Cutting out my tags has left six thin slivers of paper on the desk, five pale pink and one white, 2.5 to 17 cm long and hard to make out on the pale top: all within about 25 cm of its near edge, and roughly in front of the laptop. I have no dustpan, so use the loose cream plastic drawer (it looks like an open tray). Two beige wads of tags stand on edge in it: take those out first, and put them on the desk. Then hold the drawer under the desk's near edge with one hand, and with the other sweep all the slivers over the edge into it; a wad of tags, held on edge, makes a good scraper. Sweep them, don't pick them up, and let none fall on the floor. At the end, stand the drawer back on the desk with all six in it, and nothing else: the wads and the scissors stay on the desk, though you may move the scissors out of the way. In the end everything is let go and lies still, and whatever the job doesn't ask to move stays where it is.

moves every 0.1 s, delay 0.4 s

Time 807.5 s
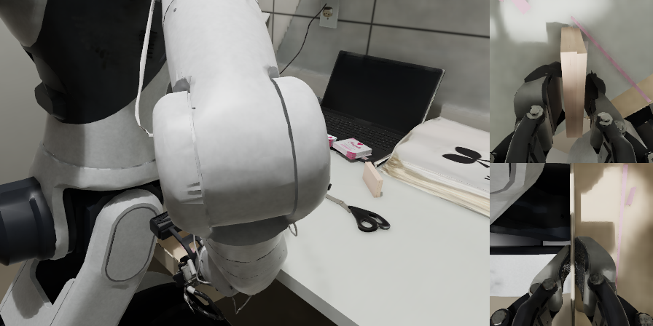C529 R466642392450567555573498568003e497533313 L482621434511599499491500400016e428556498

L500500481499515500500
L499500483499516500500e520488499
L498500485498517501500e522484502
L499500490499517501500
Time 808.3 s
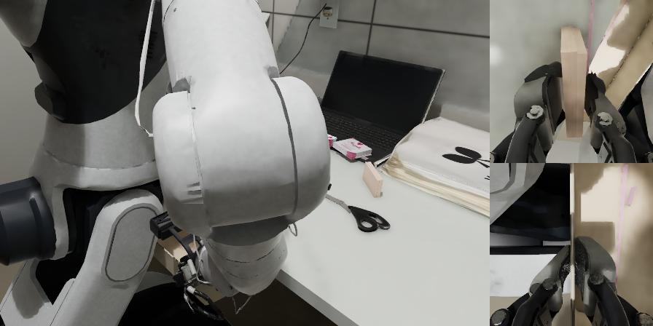C529 R466642392450567555573498568003e497533313 L481621417506599490450494414016e441551493

L504487505500503500500
L513489515503500497500
L521494525506500494500
L523497528506499494500e513477512
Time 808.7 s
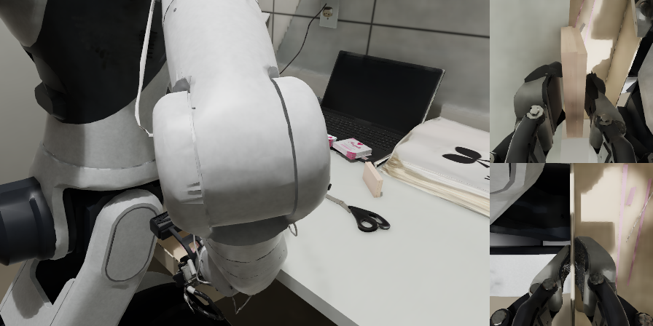C529 R466642392450567555573498568003e497533313 L479620413500599484433488427016e445547494

L522498528504500496500e512476514
L524499532504500497500
L524500533503499498500
L515499520
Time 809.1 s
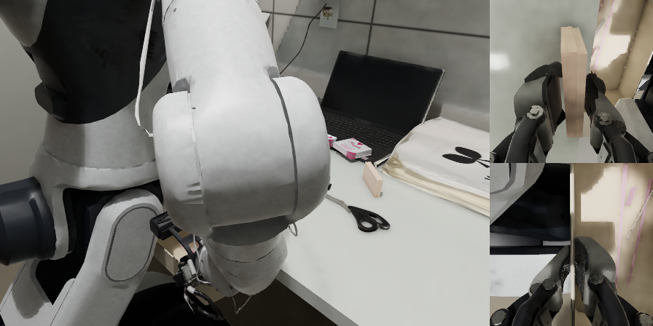C529 R466642392450567555573498568003e497533313 L484617419504599489431495427016e449542497

L515500520
L518500525e502485511
L524501534e502483513
L516500523
